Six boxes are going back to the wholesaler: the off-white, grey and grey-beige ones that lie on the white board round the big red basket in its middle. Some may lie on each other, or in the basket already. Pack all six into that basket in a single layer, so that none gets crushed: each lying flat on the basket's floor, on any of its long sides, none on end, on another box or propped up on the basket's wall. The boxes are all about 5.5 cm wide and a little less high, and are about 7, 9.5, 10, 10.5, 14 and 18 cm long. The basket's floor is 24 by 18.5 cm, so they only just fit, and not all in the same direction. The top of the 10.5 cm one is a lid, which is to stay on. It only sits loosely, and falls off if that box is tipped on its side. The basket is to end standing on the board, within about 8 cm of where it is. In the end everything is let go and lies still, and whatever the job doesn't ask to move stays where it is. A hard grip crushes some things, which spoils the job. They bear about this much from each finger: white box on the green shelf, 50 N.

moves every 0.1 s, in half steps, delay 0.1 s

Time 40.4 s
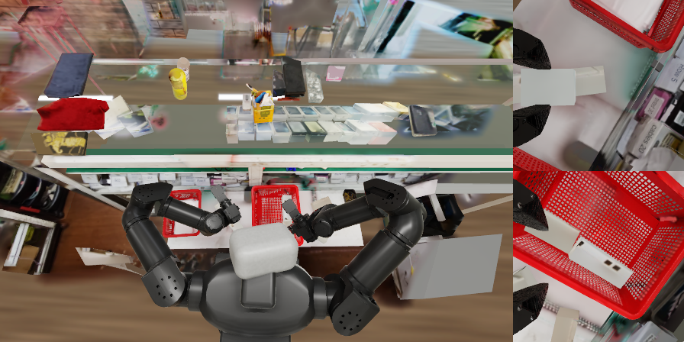C567 R553789309500595530581482556069e605658288 L469795320486597522585501552043e405697303

R565494548500464502500e555492442 L557448521502520498490
R563494550500464502500e561508439 L562454526502520498490e540456527
R561496548499466504500 L564460526502518498490e546458528
R559496549499464504500 L568468529504516499490
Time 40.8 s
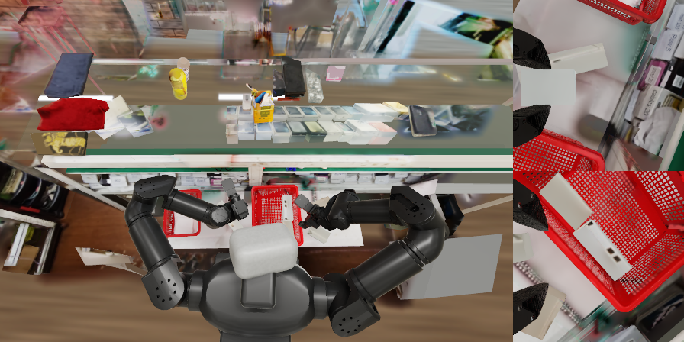C567 R565789317489596527562485577069e614656278 L480787323489597522592501540043e411692307

R562498544496464503500e543522456 L570478527502514500490
R560502540496464501500e545536460 L572488525500512500490
R550504542498466502500 L572492527500510498490
R545510534496464503500 L574500523500512498490
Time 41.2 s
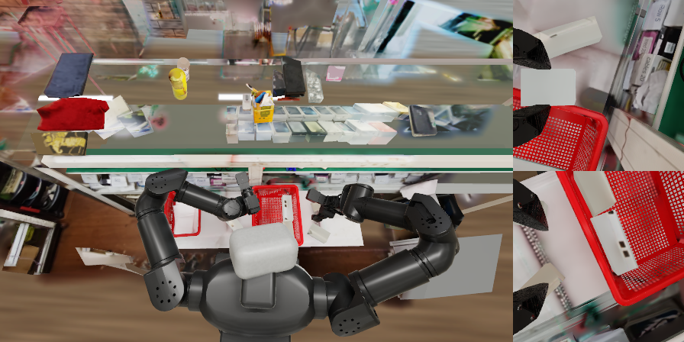C567 R576789325481596519538489592069e621659271 L494783328491597524595501531043e421689311

R548516530496464501500e521540489 L574502523502512498490
R548522526496464501500e521550493 L571510521500512500490
R536524528496466503500 L569514521500512500490e554522509
R537528523494464499500 L569520521500514498490e549528506
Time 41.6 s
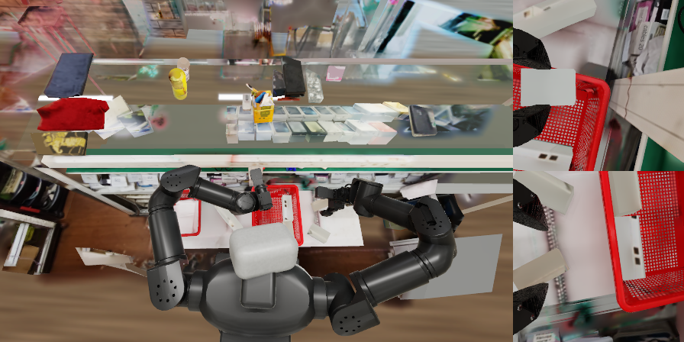C567 R584792330475596510511493599069e624666270 L507785333494597525597501523043e432691314

R535530522494462499500e495546527 L567528517500516498490
R524520513498478498500e505538507 L542516511500510498490
R518518514498484500500 L534516510500508500490
R514518512496478501500 L536522511500510500490
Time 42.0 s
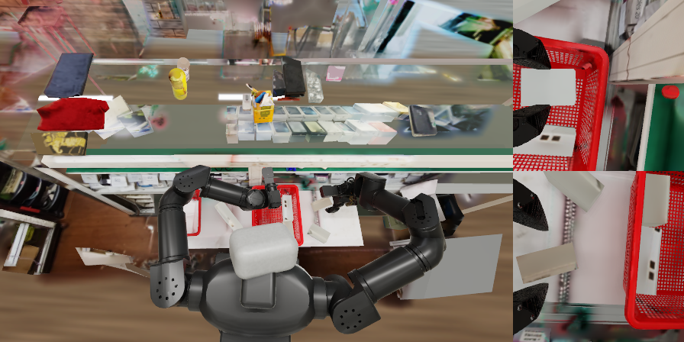C567 R590797333475597502491496599069e623672274 L517789335496597525599500514043e440695315

R522520515498478498500 L538524509500510500490e528526498
R513512508498486498500 L521516505500506500490e512524496
R511510507498490498500 L520514501498504498490
R509508509500488500500 L523510503500506498490
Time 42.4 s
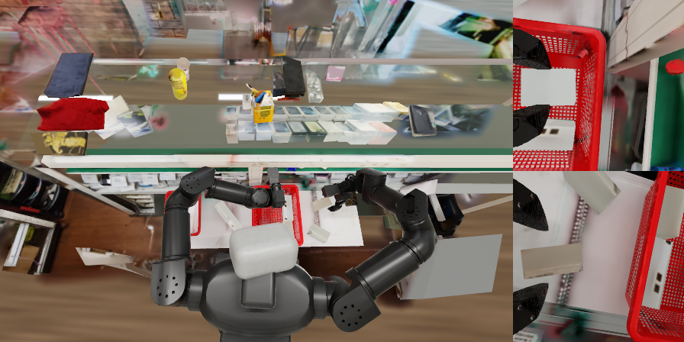C567 R592800335475597495476498597069e620676279 L522794337497597525600501508043e444699315

R511510509500488500500 L523510505500506498490
R509508507500492500500 L517510504
R507506505500494498500 L512508502500504500490
R504504503498494498500 L512506500
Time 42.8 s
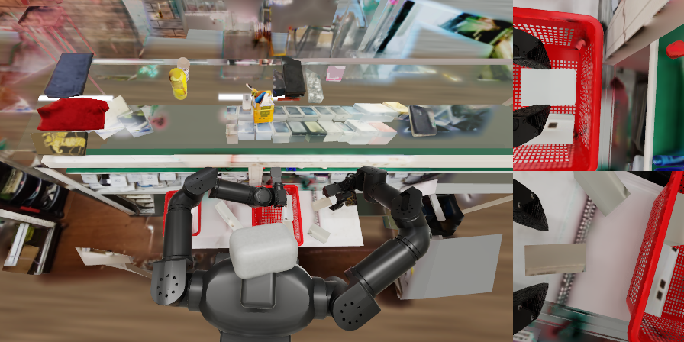C567 R594801336475597493470499595069e619678281 L525795338498597525600500506043e447700314

R503504504498492500500 L512506500500504498490e504512497
R505506505500494500500e498516502 L512506500e504514497
R507506505500494500500 L512506500498502498490
R503502504 L510502503
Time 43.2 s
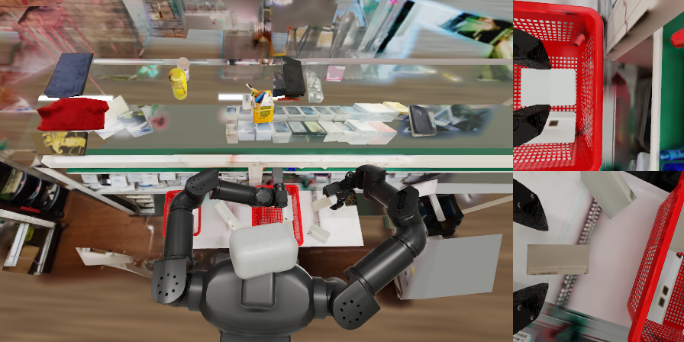C567 R595802337476597491464500593069e618680283 L526798339499597525600501503043e448703314

R503500504 L510498501
L508496497
L508496499
L508496499
L508496499
